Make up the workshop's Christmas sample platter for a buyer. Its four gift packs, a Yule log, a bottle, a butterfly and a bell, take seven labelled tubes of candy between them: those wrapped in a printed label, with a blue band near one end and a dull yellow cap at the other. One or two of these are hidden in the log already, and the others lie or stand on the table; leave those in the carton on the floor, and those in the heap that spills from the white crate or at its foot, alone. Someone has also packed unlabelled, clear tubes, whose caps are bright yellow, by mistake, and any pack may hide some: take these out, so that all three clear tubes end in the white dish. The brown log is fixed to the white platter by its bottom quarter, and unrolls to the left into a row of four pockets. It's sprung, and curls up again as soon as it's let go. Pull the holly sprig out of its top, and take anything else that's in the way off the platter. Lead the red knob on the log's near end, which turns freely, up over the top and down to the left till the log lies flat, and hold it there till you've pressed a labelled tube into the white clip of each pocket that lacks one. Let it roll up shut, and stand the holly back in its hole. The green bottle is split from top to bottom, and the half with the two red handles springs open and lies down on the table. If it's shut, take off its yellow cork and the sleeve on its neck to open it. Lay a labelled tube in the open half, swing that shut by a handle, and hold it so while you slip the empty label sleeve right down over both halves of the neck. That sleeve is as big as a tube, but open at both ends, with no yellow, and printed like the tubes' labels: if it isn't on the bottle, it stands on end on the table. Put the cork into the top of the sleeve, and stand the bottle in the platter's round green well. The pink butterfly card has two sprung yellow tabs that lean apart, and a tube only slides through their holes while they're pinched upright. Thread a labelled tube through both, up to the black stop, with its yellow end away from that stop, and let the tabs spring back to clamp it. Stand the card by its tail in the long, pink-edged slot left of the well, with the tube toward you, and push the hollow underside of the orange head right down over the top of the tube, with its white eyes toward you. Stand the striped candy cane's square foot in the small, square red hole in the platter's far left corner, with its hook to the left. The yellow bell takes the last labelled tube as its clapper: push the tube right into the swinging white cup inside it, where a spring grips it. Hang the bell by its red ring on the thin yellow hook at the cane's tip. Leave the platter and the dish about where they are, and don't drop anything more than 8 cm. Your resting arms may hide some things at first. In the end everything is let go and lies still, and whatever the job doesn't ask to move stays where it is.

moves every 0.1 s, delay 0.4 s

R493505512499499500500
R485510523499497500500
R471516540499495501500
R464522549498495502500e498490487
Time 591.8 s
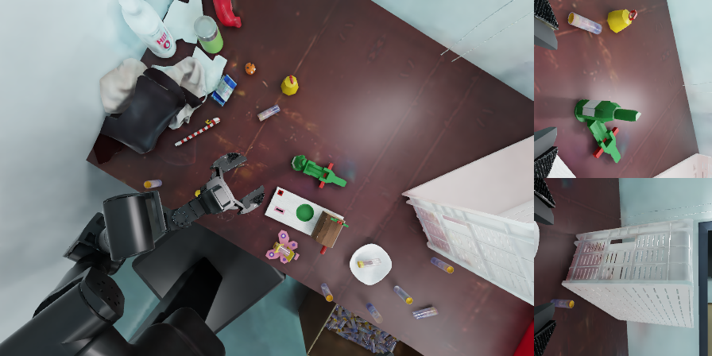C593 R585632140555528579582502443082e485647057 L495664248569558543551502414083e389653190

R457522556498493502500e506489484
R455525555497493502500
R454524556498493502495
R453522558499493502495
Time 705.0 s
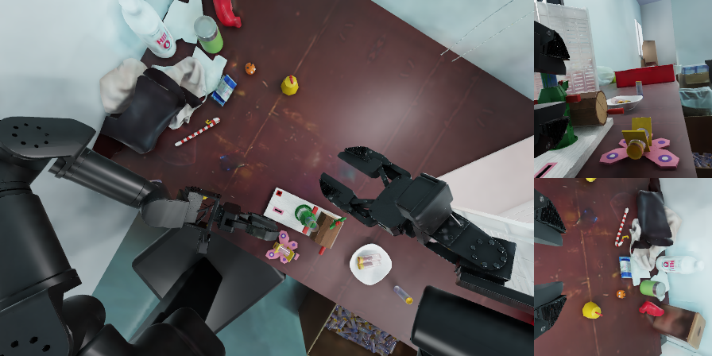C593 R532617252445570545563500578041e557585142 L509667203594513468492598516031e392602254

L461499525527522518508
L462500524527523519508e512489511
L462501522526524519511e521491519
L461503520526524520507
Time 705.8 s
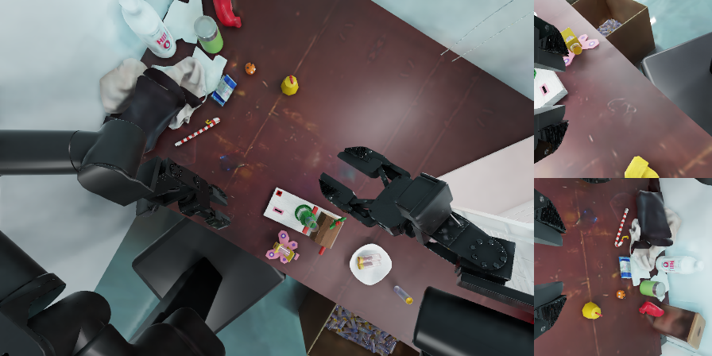C593 R531617252445570545563500578041e557583142 L469670217535585460479549585041e376588247

Re500493499 L475527506515516515500
R503500500 L485528500509511511500
L493517500504505505500
L497506499
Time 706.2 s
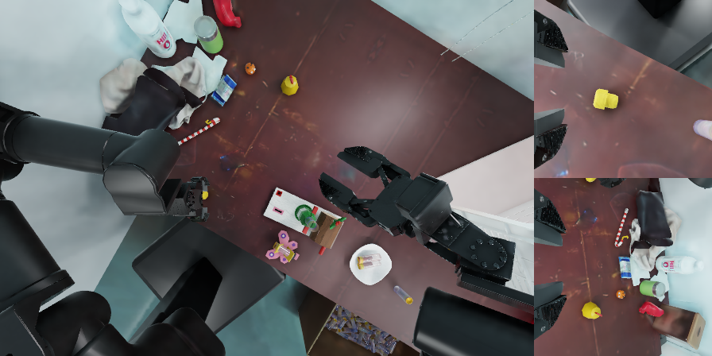C593 R531617252445570545563500578041e557583142 L455674225503599485498515599048e388589254

L499501501
hold
hold
hold
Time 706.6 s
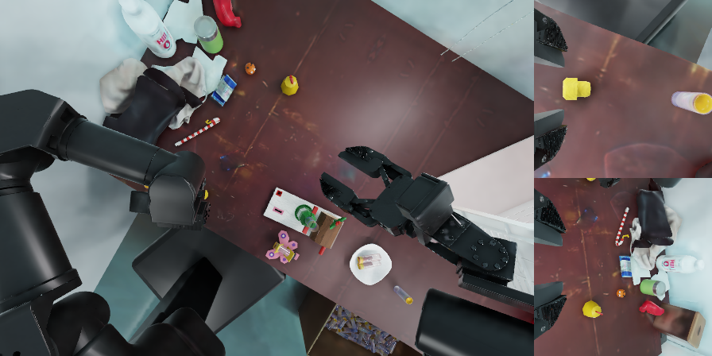C593 R532617252445571545563499578041e557582141 L448683226486599502514500599049e400593259

hold
hold
hold
L501510500
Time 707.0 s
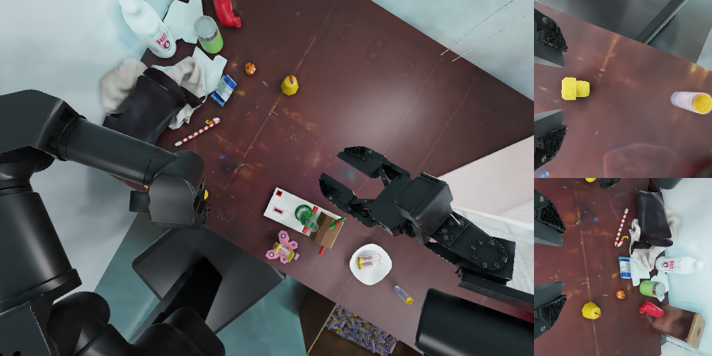C593 R531617252445570545563500578041e557582141 L448683226486599502514500599049e400593259

L501521500501502500500
L500525499
L499523498
L499513499
L499505500
L500501500499500500471
L500501500500500500471
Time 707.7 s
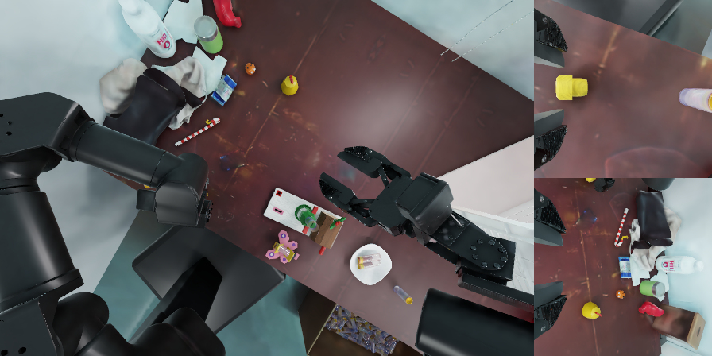C593 R531617252445570545563500578041e557582141 L448691227487599503516499599049e402595259

L500500501500500500477
L500500500500499501491
L500500500500500501492
L501500500500500500492
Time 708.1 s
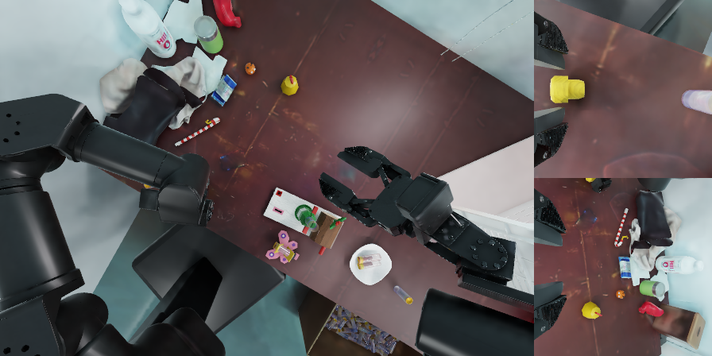C593 R531617252445570545563500578041e557582141 L448693226487599502516500599045e402596259

L500500500500500500492
hold
hold
hold
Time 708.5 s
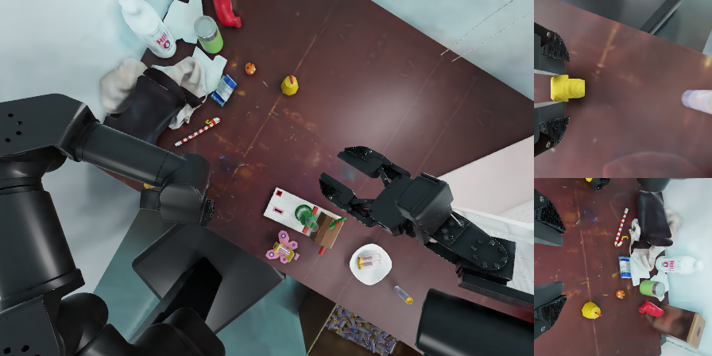C593 R531617252445570545563500578041e557582141 L448693226486599503515500599029e403597259

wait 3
L501489500
L501477500500500499490
L513463498499500492490
L525454496498500485490
L543452493497500479490
L555453492497501476490
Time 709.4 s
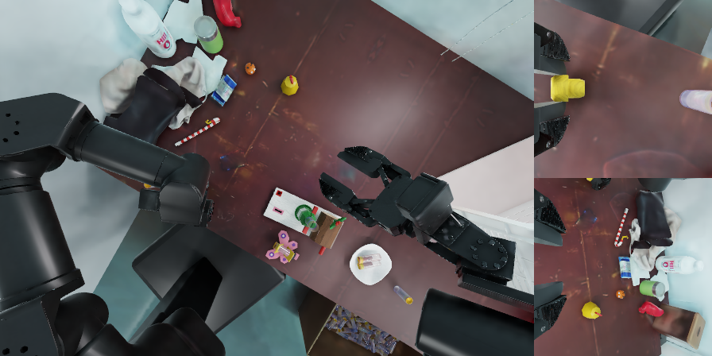C593 R531617252445570545563500578041e557582141 L448690226486599503515500599029e402595259

L563456492497501475490
L564458492497500475490
L564460491498500475490
L564461490498500475490
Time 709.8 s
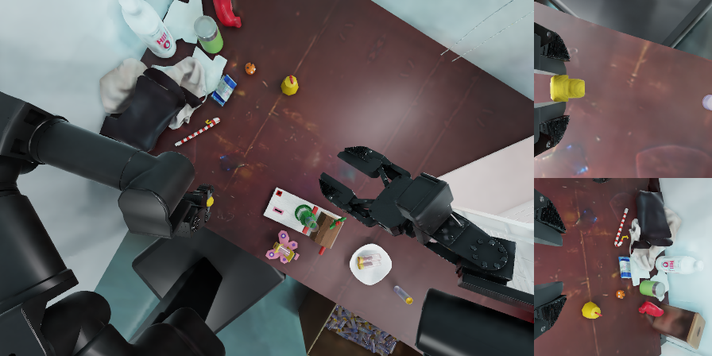C593 R531617252445570545563500578041e557582141 L460673223507600498515501599029e395589257

L564462488497501475490
L564463488496501476490
L563466487496501476490
L563468486496501475490e514516504
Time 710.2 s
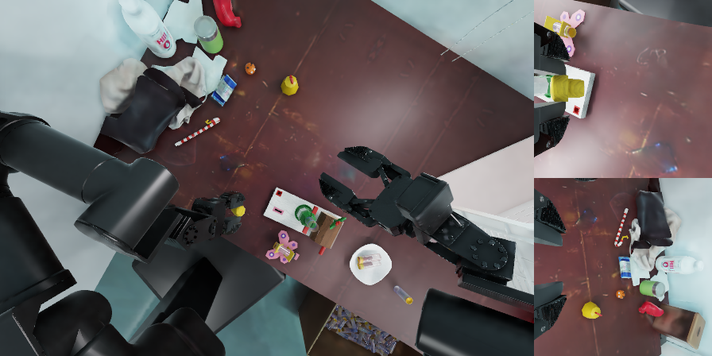C593 R531617252445570545563500578041e557582141 L486657219541591493515500599029e393586257

L560478485495501474490e515525504
L558487484494501474490
L534507489496501483490
L513522493497501492490
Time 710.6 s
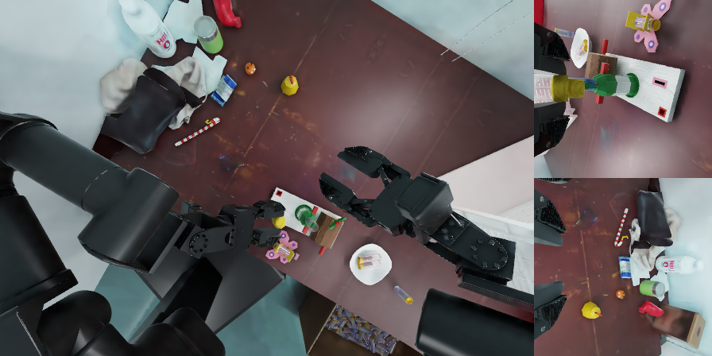C593 R531617252445570545563500578041e557582141 L513642215571570490516499599029e396587258

L503518497
L500508498
hold
hold
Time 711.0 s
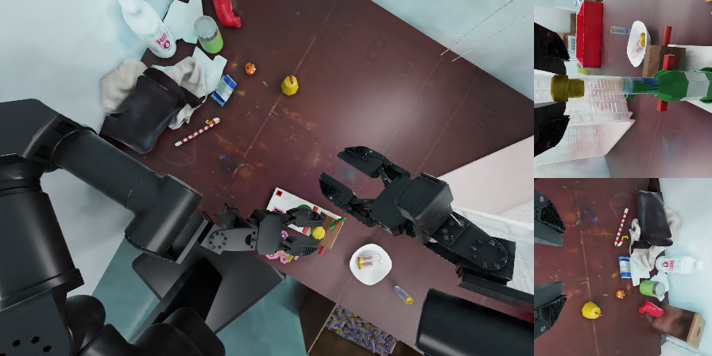C593 R531617252445570545563500578041e557582141 L532637211589543486516498599029e401596259

hold
L499501499
L498501499499501498490
L498504500
L498508501
L499508500
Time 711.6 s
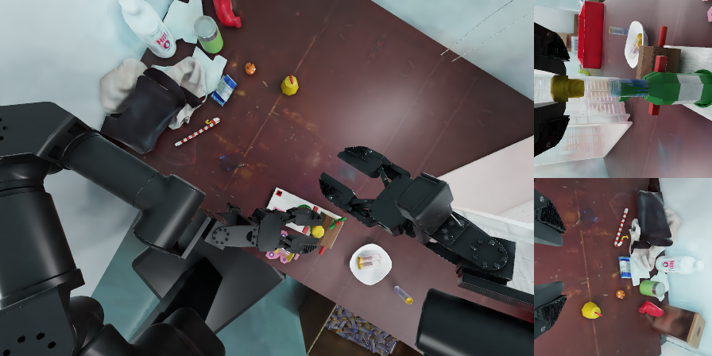C593 R531617252445570545563500578041e557582141 L533641211589543485516500599029e400599258

L500507500
L500507500
L500507500
L500508499
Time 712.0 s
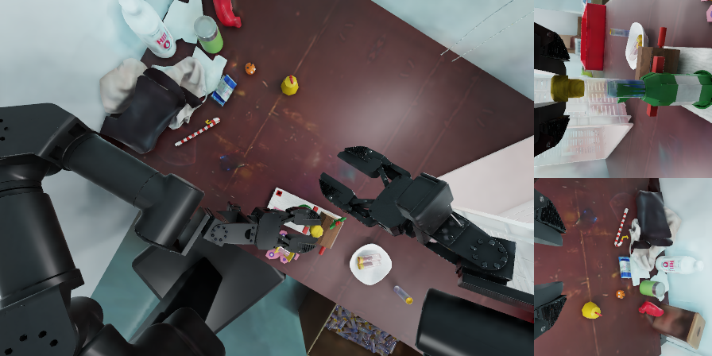C593 R531617252445570545563500578041e557582141 L532642210590541484517500599029e399599258

L500508499
L500508499
L500507500
L500505499
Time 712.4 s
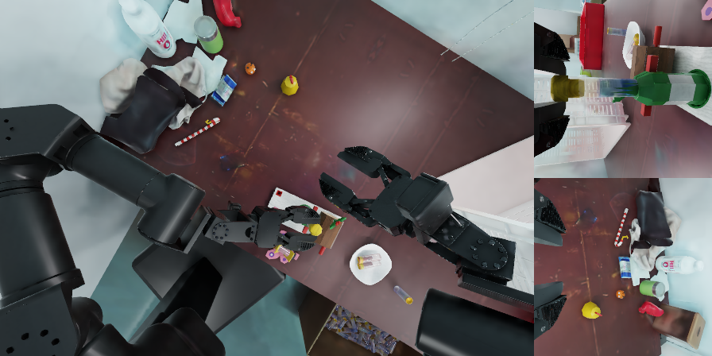C593 R531617252445570545563500578041e557582141 L532644211590541484517500599029e399600257

L500502499
hold
hold
hold
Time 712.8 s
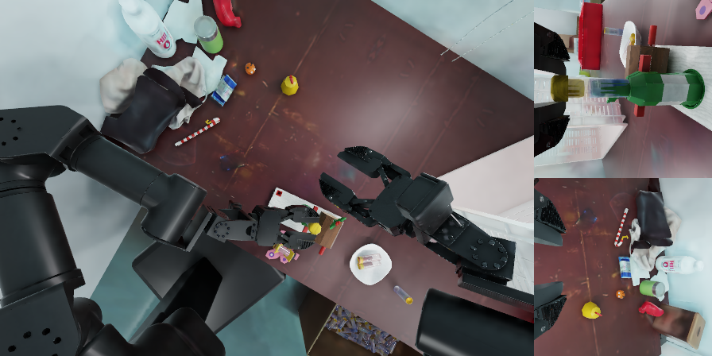C593 R531617252445570545563500578041e557582141 L532647211590541484517500599029e400601257

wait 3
L499501500500500500516
L499501500500500500516
L499500500500500500514
L500498501501500500506
hold
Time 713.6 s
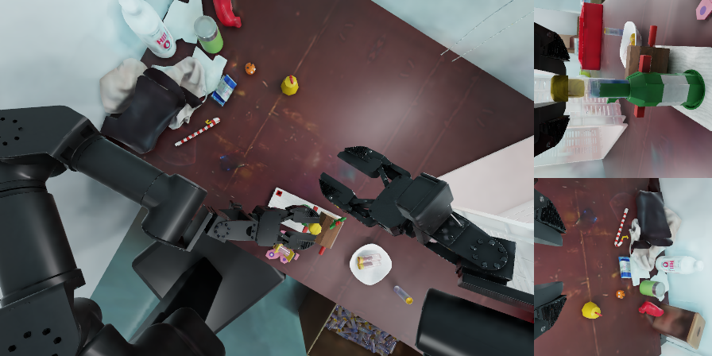C593 R531617252445570545563500578041e557582141 L533647210590541484517500599029e400601257

L501498500
hold
hold
hold
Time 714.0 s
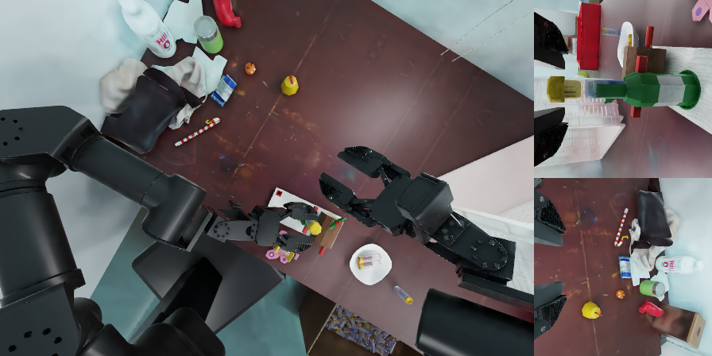C593 R531617252445570545563500578041e557582141 L532648210590541484517500598044e399601257

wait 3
L492492502
L484484503
L480479505
L479478504
L475479509499498504500
L470481514499497509500
L461491531499495517500
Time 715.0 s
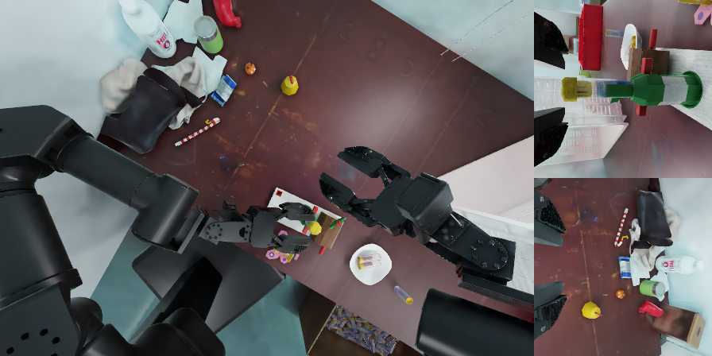C593 R531617252445570545563500578041e557582141 L528643211590541484517500598044e395598256

L454502546498494524500
L455511558498493527500
L458516560498492527500
L461521559498492527500
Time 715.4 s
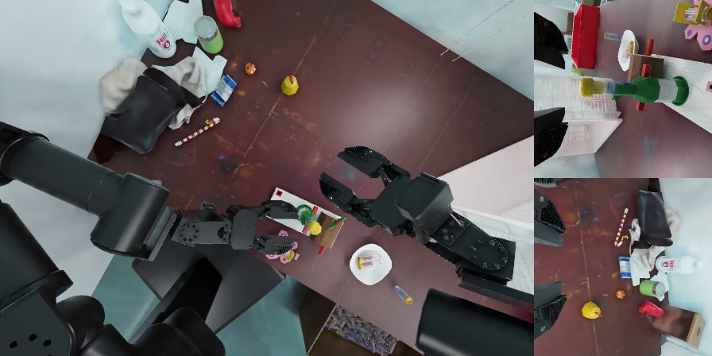C593 R531617252445570545563500578041e557582141 L516638215585551485515504599044e384589252

L462524558498492527500
L463526557498491527496
L462528555497490526500
L466527547497490522494
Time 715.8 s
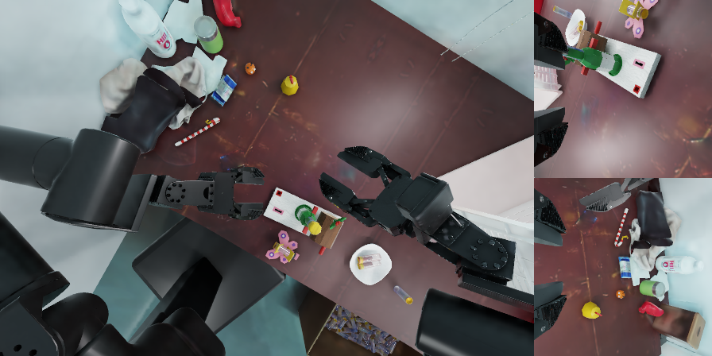C593 R531617252445570545563500578041e557582141 L498643233563577489504511599044e381584250

L470525541498490519500e527500509
L469528541499489519500e525489507
L465531546499487520500
L463537548501484519500
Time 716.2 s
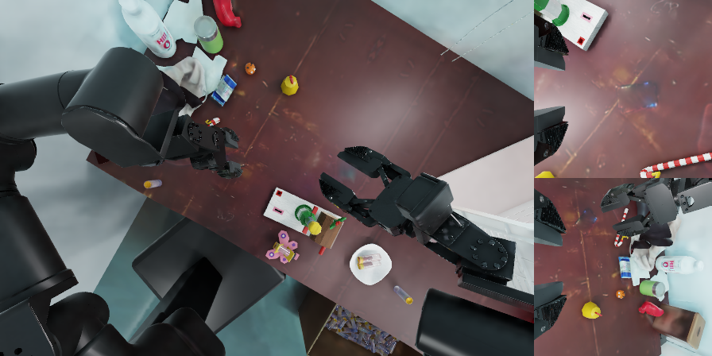C593 R531617252445570545563500578041e557582141 L480656259526596493485511598041e395587257

L464541546502483517500
L475540528501487512500
L486535512500492507500
L493520503500496503500
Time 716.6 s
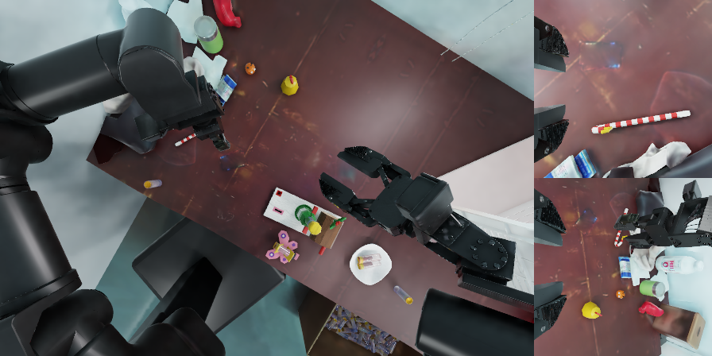C593 R531617252445570545563500578041e557582141 L467668276501600493466507594038e406584261

L495508501e503497500
L498501500e502495500
hold
hold
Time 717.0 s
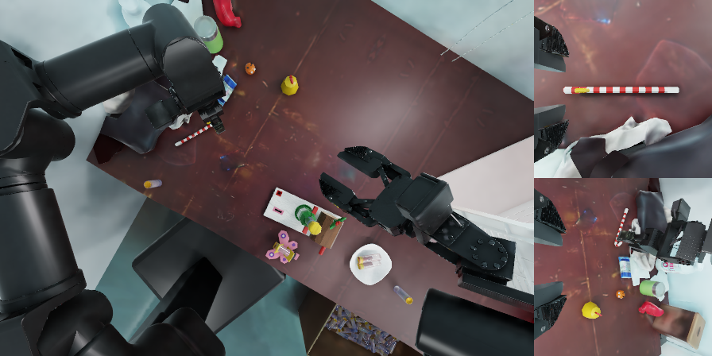C593 R531617252445570545563500578041e557582141 L459681286489599494451500587038e413586262

hold
hold
hold
L500512500
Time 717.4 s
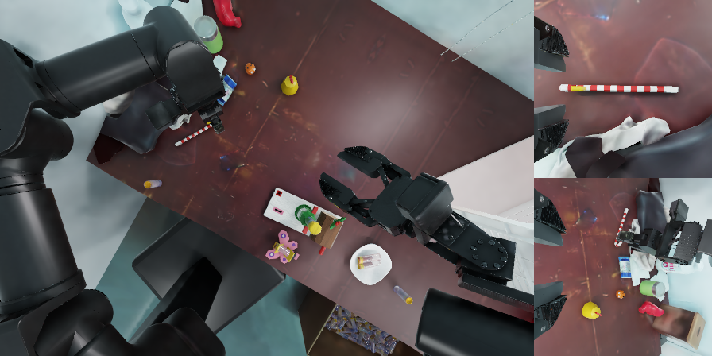C593 R531617252445570545563500578041e557582141 L459682286488599494450500587038e413585262

L501522500500501501500
L500526500
L501524500
L499514500
L499505500e502497500
L500501501500500500467e501495500
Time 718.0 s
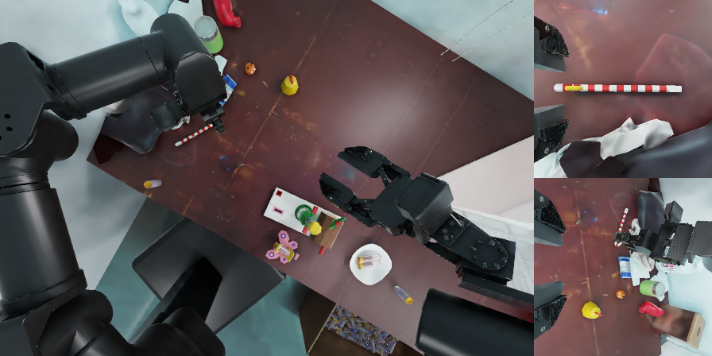C593 R531617252445570545563500578041e557582141 L458686286488599494451499587038e414587262

L500499500500500500467
L500499500500500500475
L500500500500500500492
hold
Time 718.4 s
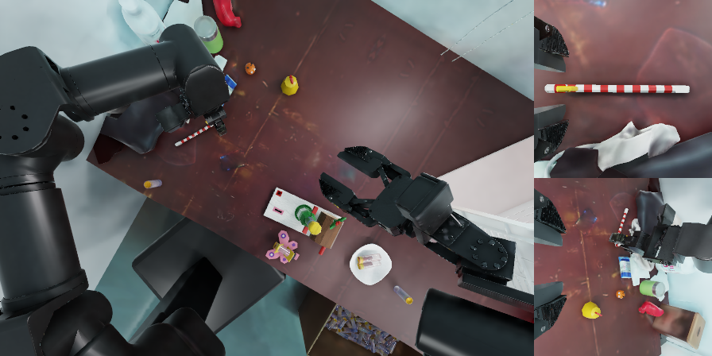C593 R531617252445570545563500578041e557582141 L459692286487599494451499587035e416589262

hold
hold
hold
hold
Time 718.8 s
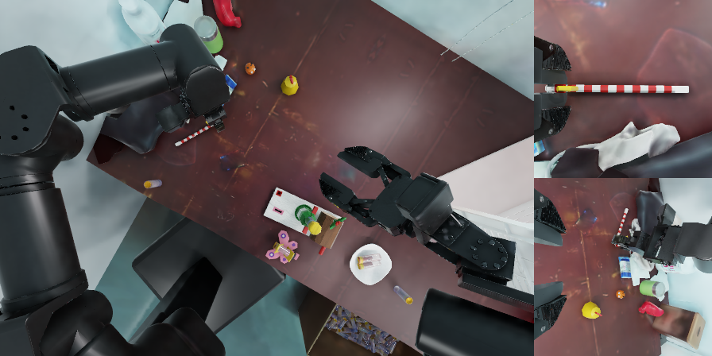C593 R531617252445570545563500578041e557582141 L459692286487599494451499587009e416588262

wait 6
L501488500500500499491
L501477500500501498491
L510462490500505488492
L519453481501509479492
L531451469501513470492
L540453459501516465492
L542457452502517464492
L542461450502516464492
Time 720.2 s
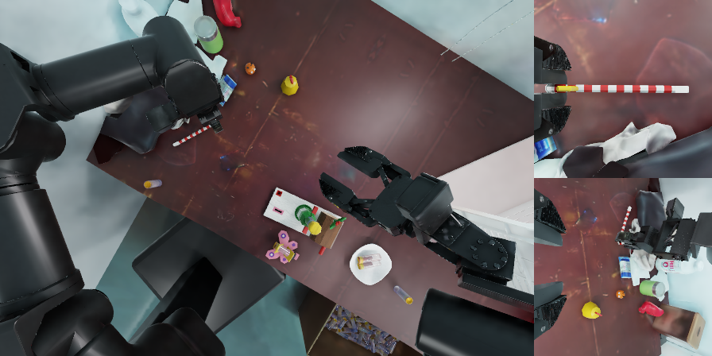C593 R531617252445570545563500578041e557582141 L460682283497600494456504590009e407585260

L541464448502516464492
L540467447502516464492
L537472446500516466492
L535475447500516467492
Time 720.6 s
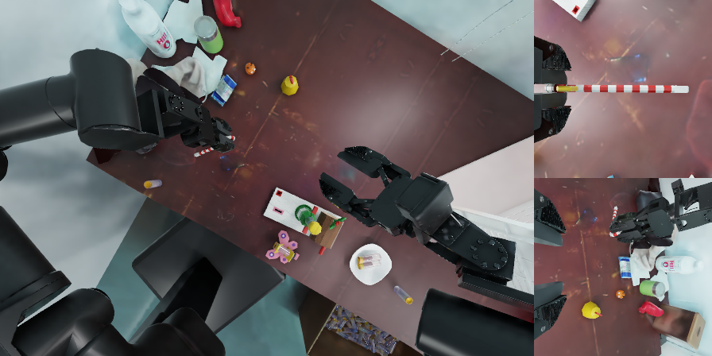C593 R531617252445570545563500578041e557582141 L475666269537593492478517596009e383586252

L531482453500514469492
L527489456499514472492e514498515
L520504467499511478492e527498527
L514517474499509483492
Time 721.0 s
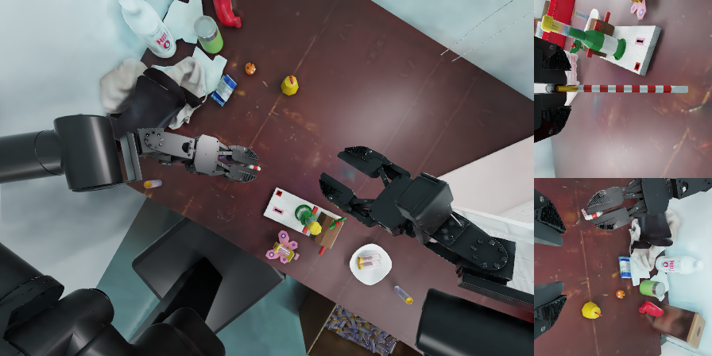C593 R531617252445570545563500578041e557582141 L495649246579557479515515598009e367591239

L506522485499506490492
L502520491499504494492
L501512498499502497492
L500507499
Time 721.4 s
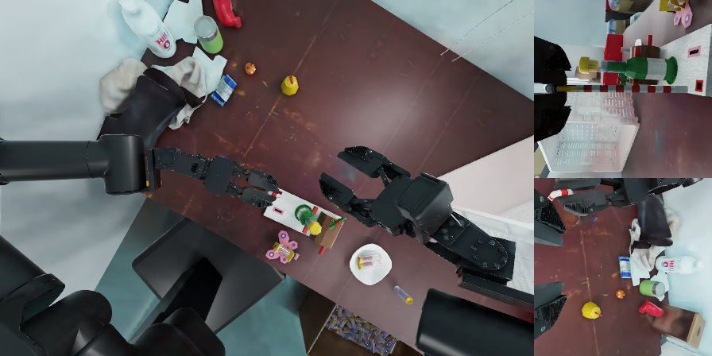C593 R531617252445570545563500578041e557582141 L507644231590523464536503593009e372592243

hold
hold
hold
L500501501
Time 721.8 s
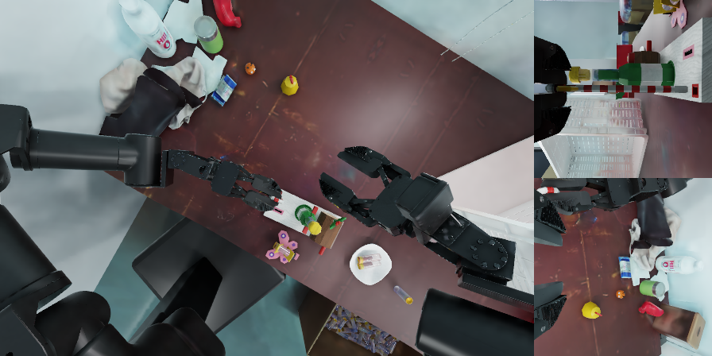C593 R531617252445570545563500578041e557582141 L508650228590515459542500591009e381594250

L499501502
L499503502
L499505501
L500507500
L500507500
L500507500
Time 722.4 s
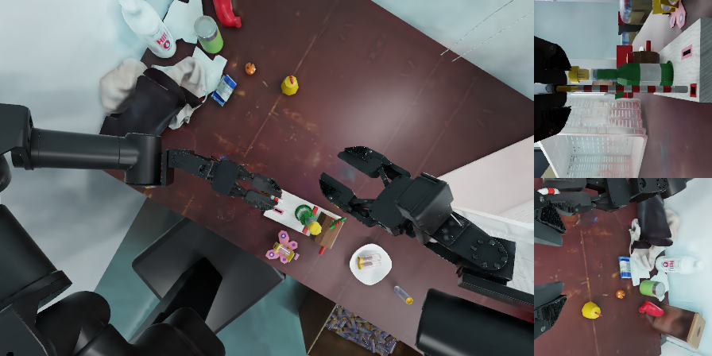C593 R531617252445570545563500578041e557582141 L508650228590515459542501591009e382594250

L500507500
L500506500
L499507500
L499508500
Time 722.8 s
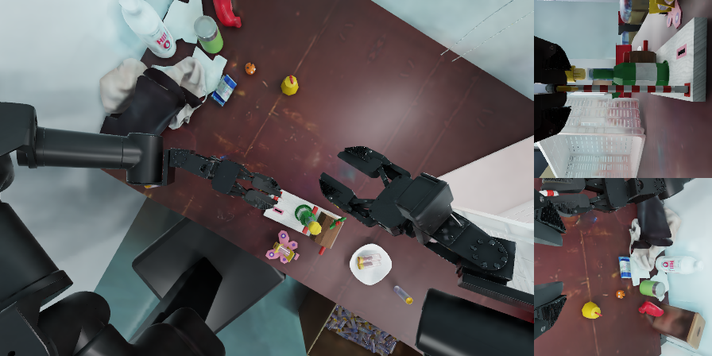C593 R531617252445570545563500578041e557582141 L508652229590515459542501591009e383594251

L499508500
L500506500
L500503500
hold
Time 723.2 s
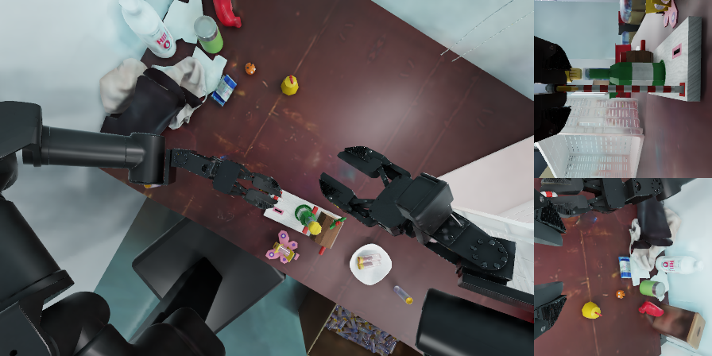C593 R531617252445570545563500578041e557582141 L508654229590514459542501591009e385595252

hold
hold
L499501500500501500518
L499501500500501500518
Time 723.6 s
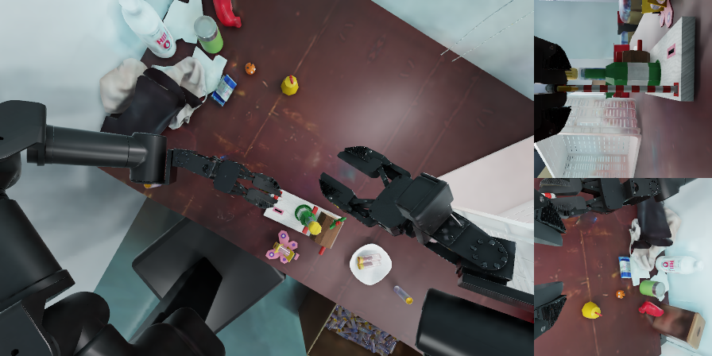C593 R531617252445570545563500578041e557582141 L508656229590515459542501591009e386595253

L500500500500500500515
L500499500500500500507
hold
hold
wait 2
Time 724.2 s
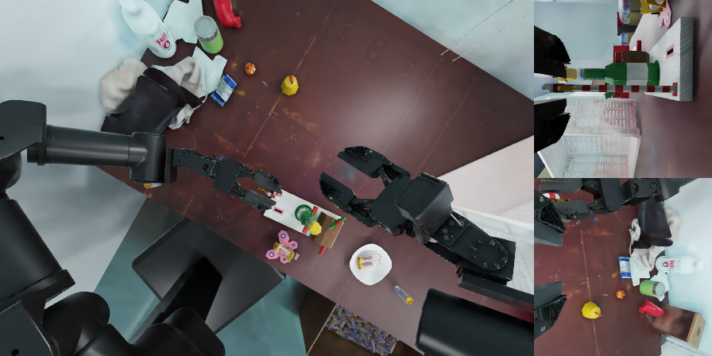C593 R531617252445570545563500578041e557582141 L508656229590515458542501591024e386595253

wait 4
L492494504
L484488508
L480484511
L480483511
L482484509499498502500
L484486506499496506500
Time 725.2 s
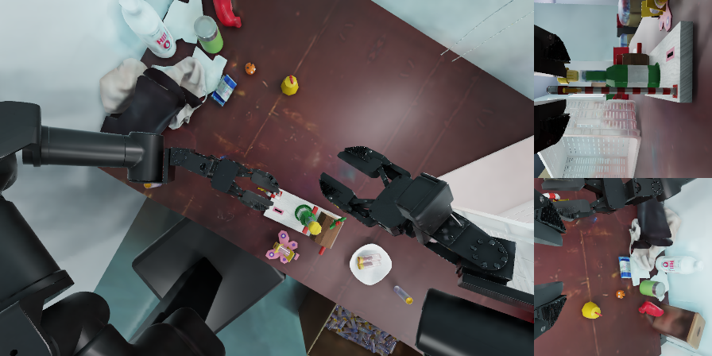C593 R531617252445570545563500578041e557582141 L506656229589515458543501590025e384595252

L488488498497491513500
L491490492495487518500
L499494479493486522500
L506500472493485525500e497487497
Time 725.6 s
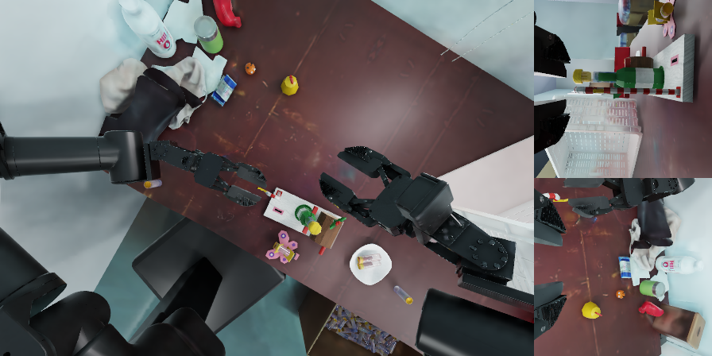C593 R531617252445570545563500578041e557582141 L497650233590518459541503591025e372592243

L511502465493486525500e514491518
L512504463494487524500
L513505463494489522509
L514505465494490521509
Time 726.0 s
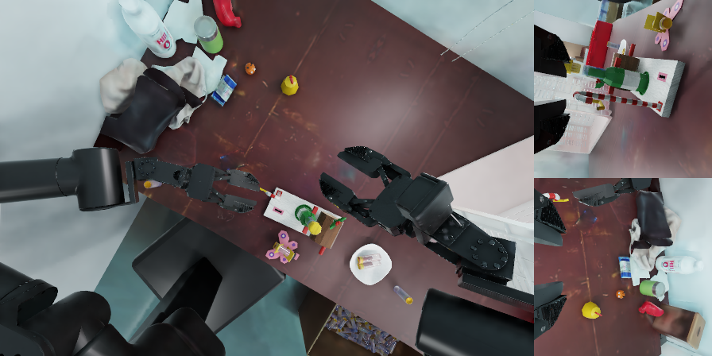C593 R531617252445570545563500578041e557582141 L495649229588541475518521596026e362588233

L516507464493488523519
L518508461492485525515
L519511456491484528527
L519514453490483531521
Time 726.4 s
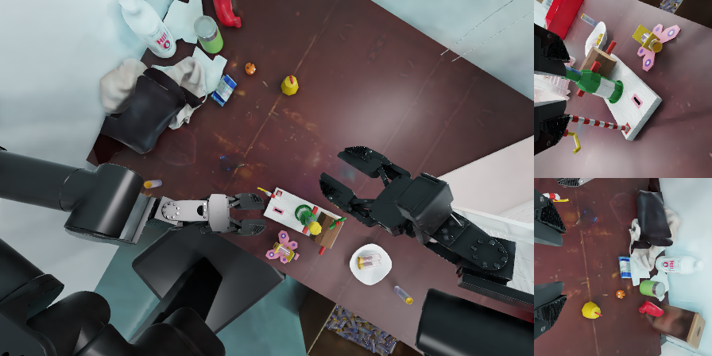C593 R531617252445570545563500578041e557582141 L499652217572568487487532594029e376588245

L520516453490482532527e612520499
L519517453491482532519e601524484
L517522456490482531518
L514526461490482530511
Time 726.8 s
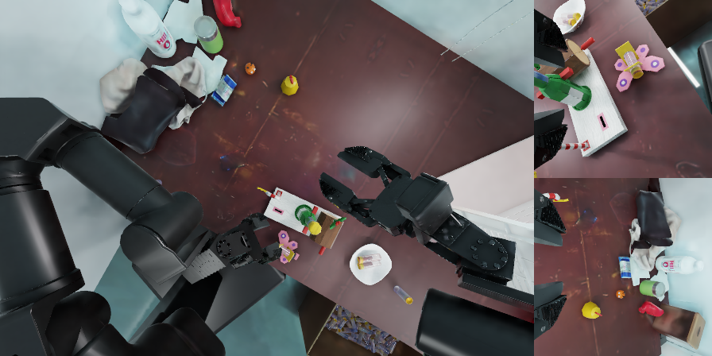C593 R531617252445570545563500578041e557582141 L506657202543590491452531582053e411592260

L509528475493486522506
L504528485496491515500
L499518495498496508500
L498507498499499503500
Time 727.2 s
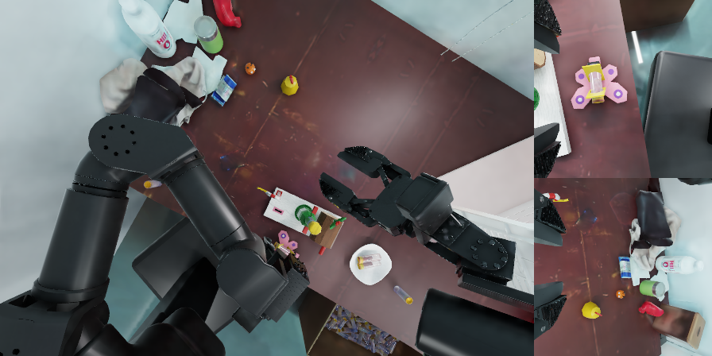C593 R531617252445570545563500578041e557582141 L513665185502599484422512561078e449599256

hold
hold
hold
L499513499
